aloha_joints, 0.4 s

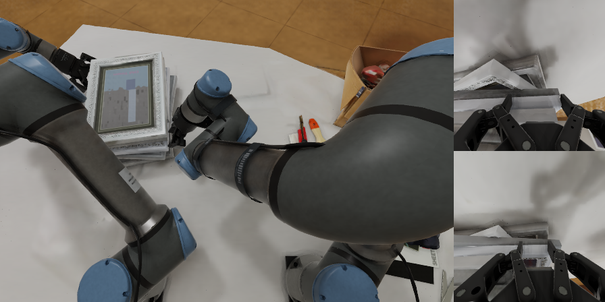R joints -42 -114 -115 -18 114 137, 430 195 84, -6 54 -84, -99 -10 0, 50. L joints -48 -144 -51 -110 60 -36, 681 497 74, -4 -71 -71, 100 -6 0, 88. Camera 79 -5 754, 42 1 -91, 2 -100 0
[-0.846, -2.521, -0.882, -1.924, 1.053, -0.634, 1.00, -0.730, -1.983, -2.009, -0.311, 1.982, 2.386, 0.57]

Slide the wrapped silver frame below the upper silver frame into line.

[-0.857, -2.527, -0.869, -1.936, 1.060, -0.622, 1.00, -0.709, -1.971, -2.035, -0.274, 1.956, 2.432, 0.57]
